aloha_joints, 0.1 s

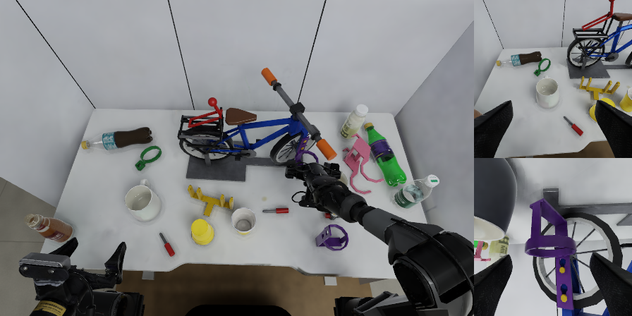R joints 27 96 -46 -83 21 -76, 386 -202 126, 71 -4 -70, 7 100 1, 95. L joints -3 1 -31 -1 61 1, 108 297 270, 87 -7 -48, -7 -100 1, 100. Camera 1 -6 850, 49 2 -87, 3 -100 -1
[-0.057, 0.025, -0.535, -0.022, 1.068, 0.014, 1.00, 0.470, 1.671, -0.796, -1.441, 0.370, -1.330, 0.95]

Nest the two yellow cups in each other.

[-0.057, 0.025, -0.535, -0.022, 1.068, 0.014, 1.00, 0.478, 1.654, -0.795, -1.408, 0.382, -1.362, 0.95]
